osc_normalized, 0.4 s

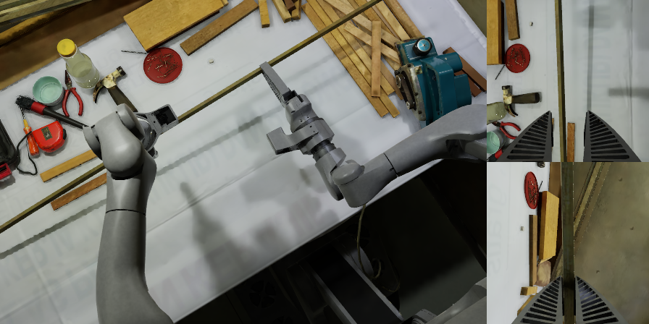R 662 -68 143, 100 1 -8, 8 8 99, 16. L 628 274 204, 21 -9 -97, -98 -1 -21, 49. Camera 221 261 1381, 21 -13 -97, -51 -86 0

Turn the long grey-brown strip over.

[0.001, -0.007, 0.117, -0.022, -0.376, 0.029, 1.00, 0.000, 0.000, 0.000, 0.000, 0.000, 0.000, 0.17]
